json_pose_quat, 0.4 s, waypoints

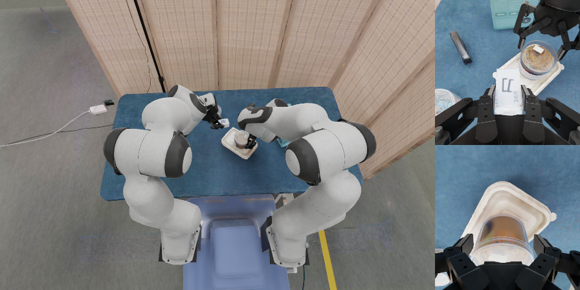R 432 -69 114, 4 36 -93, -99 10 0, 85. L 486 65 192, 10 -58 -81, -98 -21 3, 35. Camera -187 41 1179, 48 3 -88, 2 -100 -2
{"right": {"position": [0.432, -0.069, 0.114], "rotation": [0.136, -0.659, 0.730, 0.121], "gripper": 0.085}, "left": {"position": [0.486, 0.065, 0.192], "rotation": [0.204, 0.741, -0.596, 0.231], "gripper": 0.035}}

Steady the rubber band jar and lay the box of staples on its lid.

{"right": {"position": [0.433, -0.069, 0.115], "gripper": 0.036}, "left": {"position": [0.443, -0.005, 0.185], "rotation": [0.234, 0.617, -0.724, 0.202], "gripper": 0.000}}
